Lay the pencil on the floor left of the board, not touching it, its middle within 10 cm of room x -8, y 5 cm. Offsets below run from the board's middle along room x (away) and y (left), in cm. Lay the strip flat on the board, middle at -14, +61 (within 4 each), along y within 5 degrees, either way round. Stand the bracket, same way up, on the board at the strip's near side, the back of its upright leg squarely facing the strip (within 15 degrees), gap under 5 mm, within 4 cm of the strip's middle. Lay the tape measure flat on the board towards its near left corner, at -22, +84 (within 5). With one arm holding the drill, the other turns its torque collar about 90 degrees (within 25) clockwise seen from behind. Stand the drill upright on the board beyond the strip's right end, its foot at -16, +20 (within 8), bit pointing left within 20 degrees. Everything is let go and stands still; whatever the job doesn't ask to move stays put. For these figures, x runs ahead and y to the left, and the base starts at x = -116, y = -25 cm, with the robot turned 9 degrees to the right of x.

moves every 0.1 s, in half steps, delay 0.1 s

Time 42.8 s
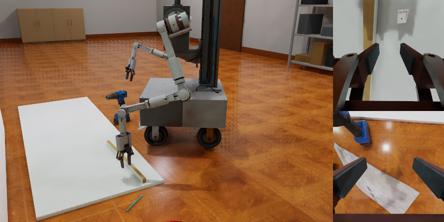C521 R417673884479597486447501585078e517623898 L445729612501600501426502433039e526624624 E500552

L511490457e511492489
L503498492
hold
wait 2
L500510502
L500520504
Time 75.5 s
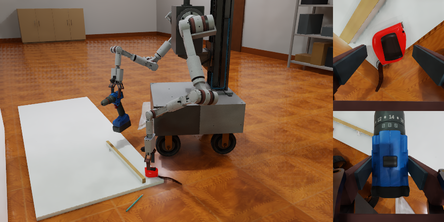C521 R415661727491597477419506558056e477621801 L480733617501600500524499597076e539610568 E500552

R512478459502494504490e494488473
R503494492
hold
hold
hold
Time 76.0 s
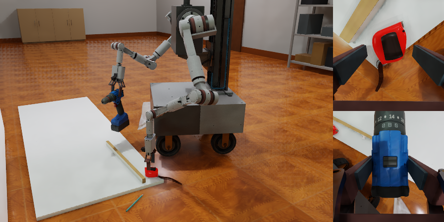C521 R418654714488597480415500553056e474616792 L480733617501600500524499597076e539610568 E500552

hold
L497498508502498500500e502502502
L491496527508494499500e503508508
L481492554518488498500e504516518
L470484580526484498500e505524529
L458474601532480497500e504530539
L448462620540476498500e502534546
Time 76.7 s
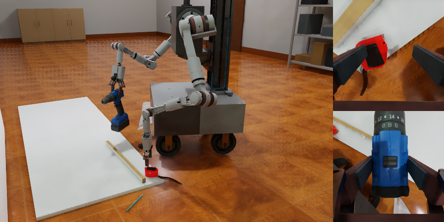C521 R418654714488597480415500553056e474616792 L475730630502599516513484598076e540614573 E500552

L435444636546474498500e503538555
L423426637550472501500e502540560
L408404640556470503500e504538565
L403386631560472506500e503536571
L396368619562472508500e503534573
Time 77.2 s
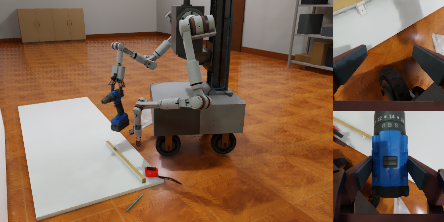C521 R418654714488597480415500553056e474616792 L456710667493580560489440579076e541624588 E500552

L394356597559472510500e501530572
L395350574557472511500e501528572
L403350551553474513500e502522568
L415360530549476515500e500518562
L428376513543478512500e501514554
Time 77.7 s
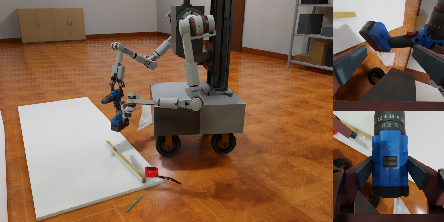C521 R418654714488597480415500553056e474616792 L428671688468536587483407532076e541631606 E500552

L444400499533482509500e500510546
L460426494523488508500e499506534
L478458496514492505500e500504518
L492486499e501500506
hold
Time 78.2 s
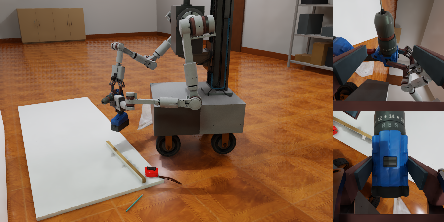C521 R418654714488597480415500553056e474616792 L416650689454512588488401507076e541633616 E500552

hold
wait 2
L497502510
L494508522
L494510526
L494510524
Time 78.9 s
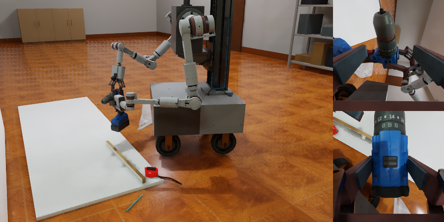C521 R418654714488597480415500553056e474616792 L415651691454511588488401506076e540633618 E500552

L492508523
L490504525
L488504525
L490504523
L490502525
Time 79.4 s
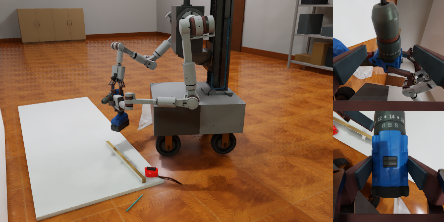C521 R418654714488597480415500553056e474616792 L413653697454511588488401506076e537634622 E500552

L488502525
L488502525
L488502523
L491502515
L495500510
